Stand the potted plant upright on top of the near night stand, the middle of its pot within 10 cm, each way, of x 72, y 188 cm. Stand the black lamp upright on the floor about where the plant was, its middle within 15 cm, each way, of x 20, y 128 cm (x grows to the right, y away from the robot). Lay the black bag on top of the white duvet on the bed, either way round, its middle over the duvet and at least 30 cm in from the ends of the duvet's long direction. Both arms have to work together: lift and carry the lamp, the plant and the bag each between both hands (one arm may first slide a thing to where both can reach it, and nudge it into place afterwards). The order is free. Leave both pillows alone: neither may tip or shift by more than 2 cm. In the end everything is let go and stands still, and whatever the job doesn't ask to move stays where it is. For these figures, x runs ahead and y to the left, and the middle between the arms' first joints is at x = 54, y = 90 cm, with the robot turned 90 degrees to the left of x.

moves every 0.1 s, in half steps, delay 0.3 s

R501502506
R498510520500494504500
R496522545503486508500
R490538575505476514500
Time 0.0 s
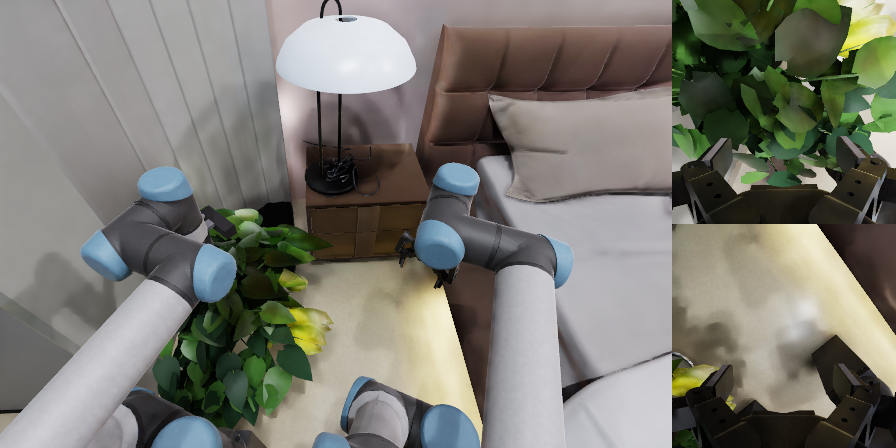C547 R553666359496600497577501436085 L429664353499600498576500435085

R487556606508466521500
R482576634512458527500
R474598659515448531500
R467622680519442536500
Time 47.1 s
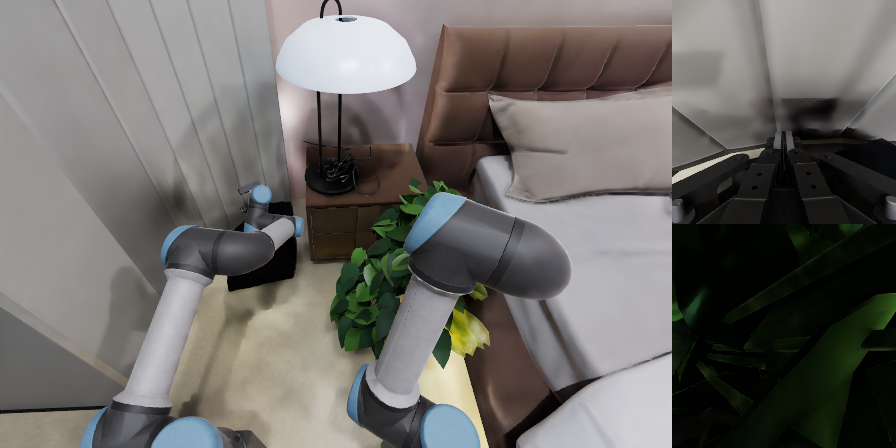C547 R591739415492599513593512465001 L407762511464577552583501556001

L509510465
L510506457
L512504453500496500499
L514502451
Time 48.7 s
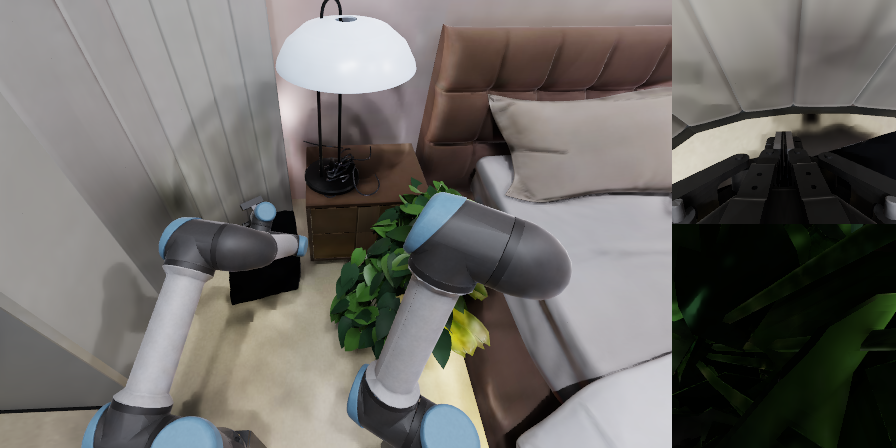C547 R591739415492599513593512465001 L411765493462577552580500559001

L516498448
L516498450500496500499
L516498450
L516498450500496500499
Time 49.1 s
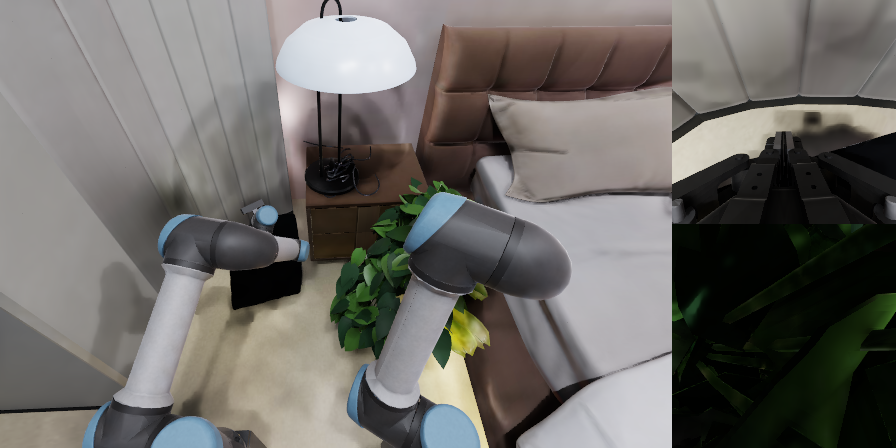C547 R591739415492599513593512465001 L413765487461577550579501561001

L518498450
L518498450500494500499
L518498450
L518498450
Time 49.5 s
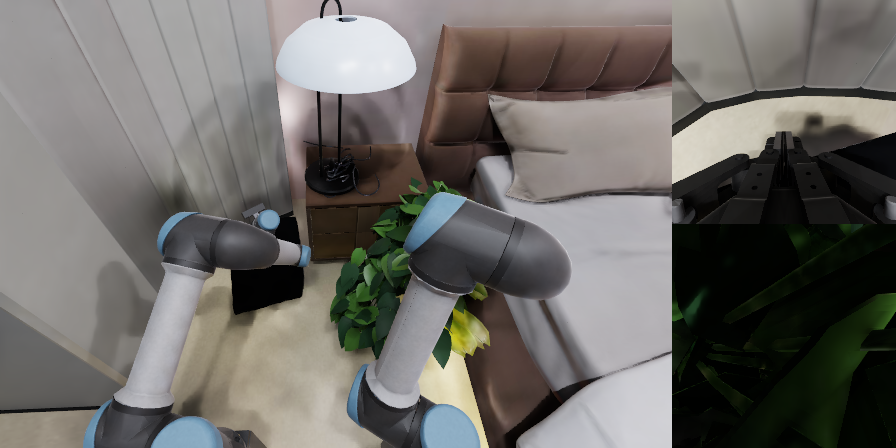C547 R591739415492599513593512465001 L414765482460577550578501562001

L518498450500494500499
L518498450
L518498450
L518498450500496500499
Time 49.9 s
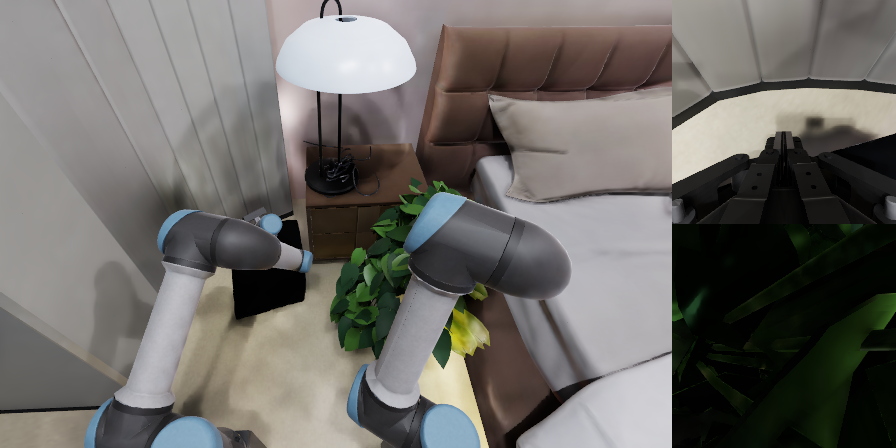C547 R591739415492599513593512465001 L416765475459577549577501564001

L518498450500496500499
L518498450500494500499
L520498450
L520498450
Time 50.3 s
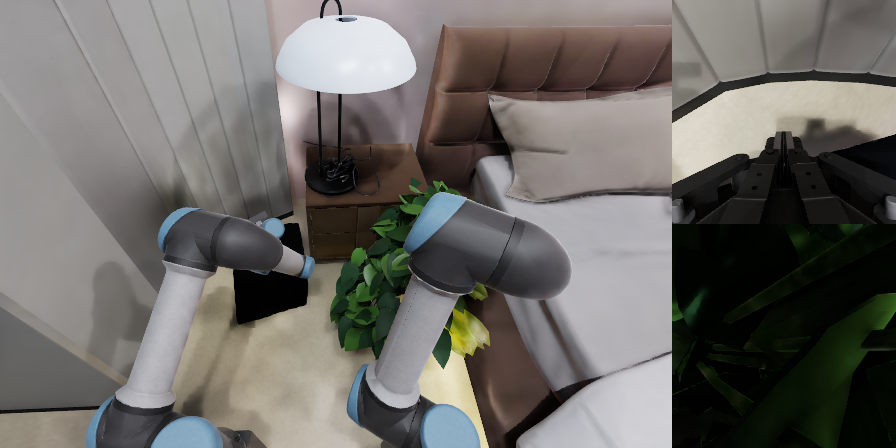C547 R591739415492599513593512465001 L418765470458577548576501565001

L520498450500496498499
L520498450500496498499
L520498450
L520498450500494500499
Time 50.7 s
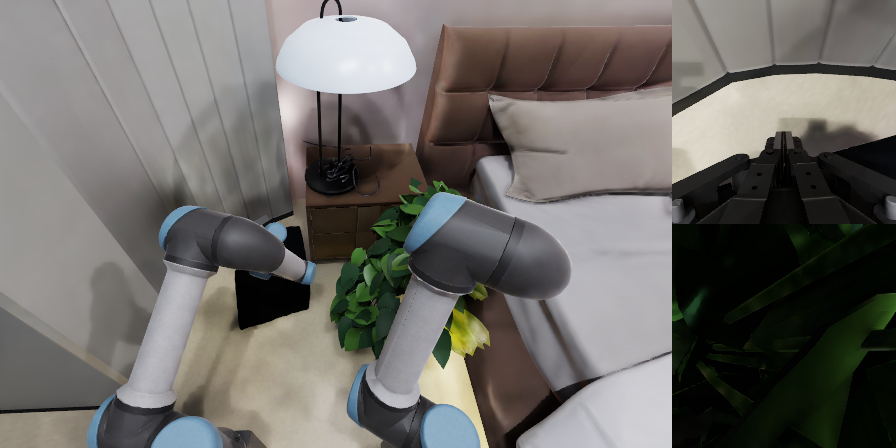C547 R591739415492599513593512465001 L420766464457577547574501567001

L520498450
L520498452
L522498452500494500499
L522498452
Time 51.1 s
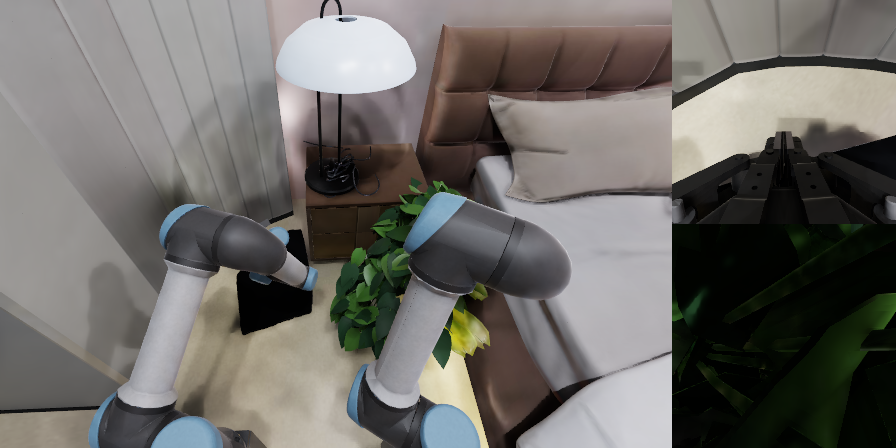C547 R591739415492599513593512465001 L422766458456577546573501568001

L522496452
L522498452500496500499
L522498452
L522498452500496500499
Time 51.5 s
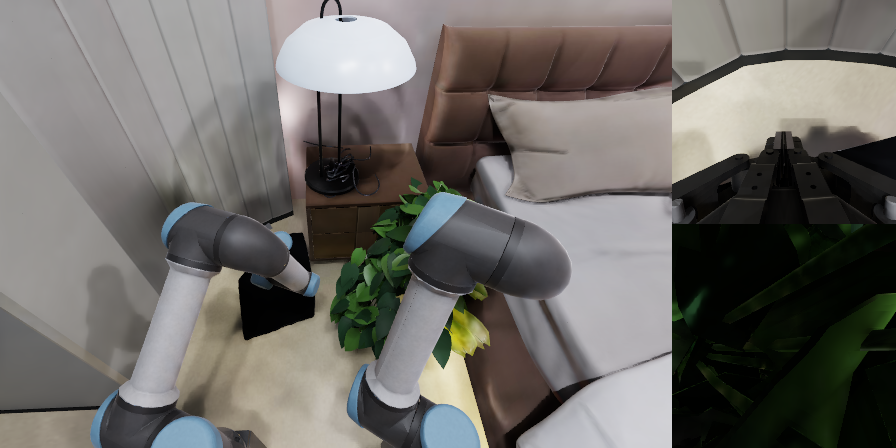C547 R591739415492599513593512465001 L425766453455577546572501570001

L522498450500494500499
L520496452
L520490452
L520484454500496500499
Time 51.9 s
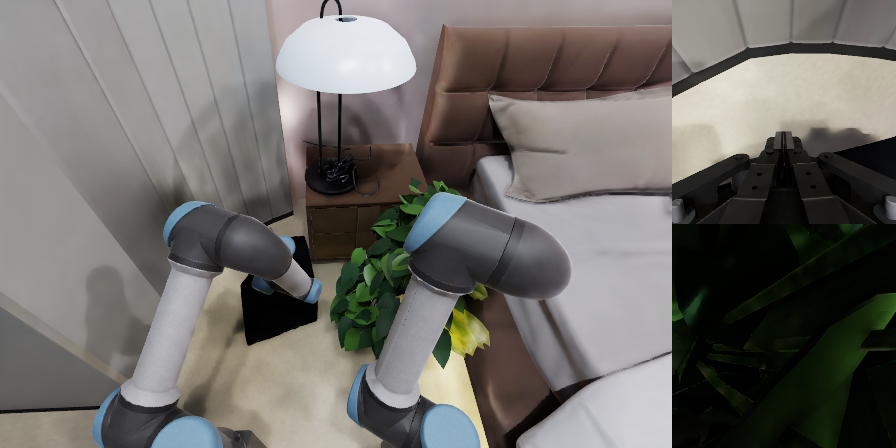C547 R591739415492599513593512465001 L427766447454577545571501571001

L518478456
L518474458500496500499
L518472458
L519472462
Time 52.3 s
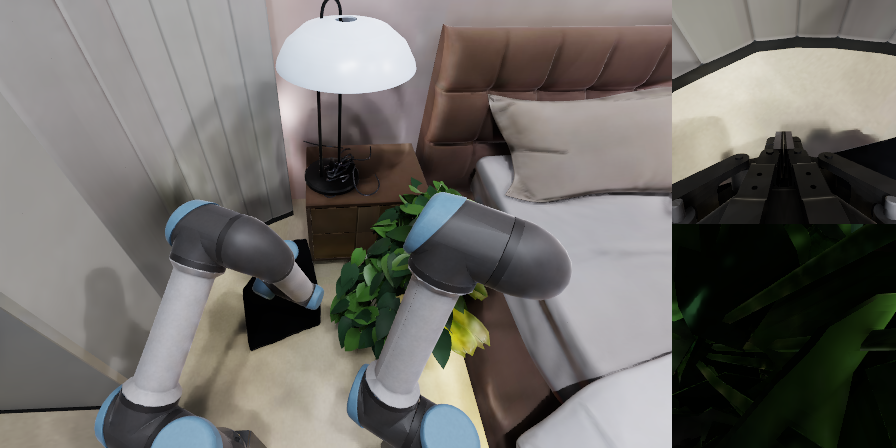C547 R591739415492599513593512465001 L429765442454577544569501572001

L517466468
L518462474
L516460479
L517460482
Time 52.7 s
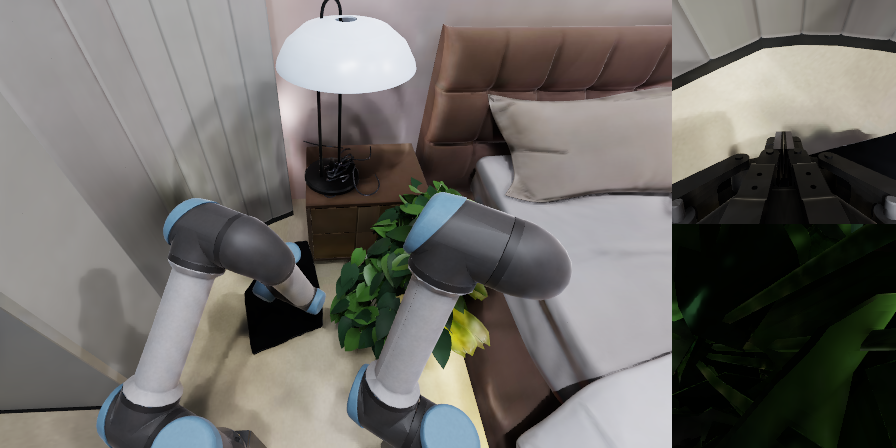C547 R591739415492599513593512465001 L431762437453577543569501573001

L515460485
L513462487
L513466489
L511468491
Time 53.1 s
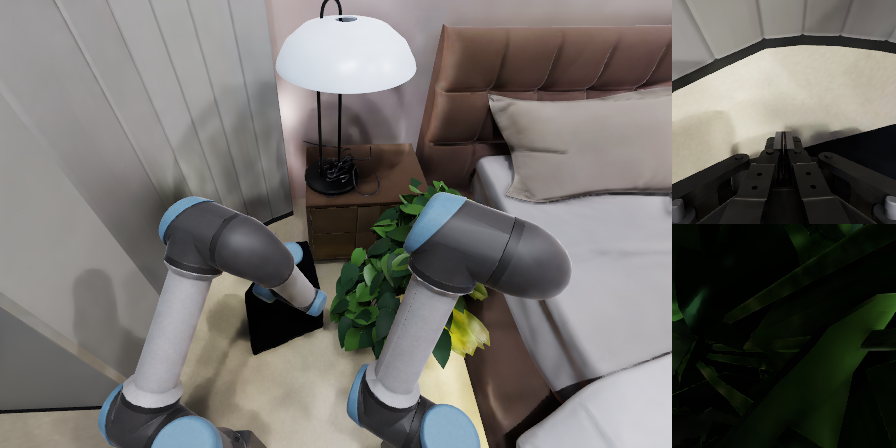C547 R591739415492599513593512465001 L433758435453577543569501573001

L509470491
L509472491
L507478493
L505480494
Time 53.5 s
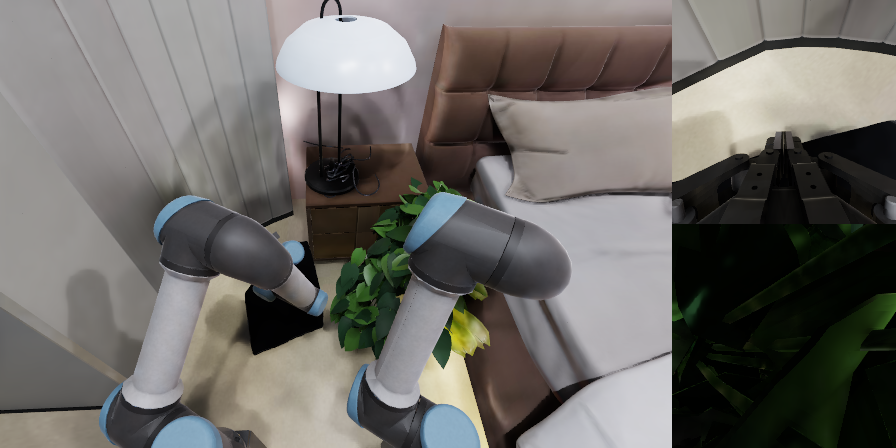C547 R591739415492599513593512465001 L435755433453577543569501573001

L506480495
L506480495
L506482495
L506482495
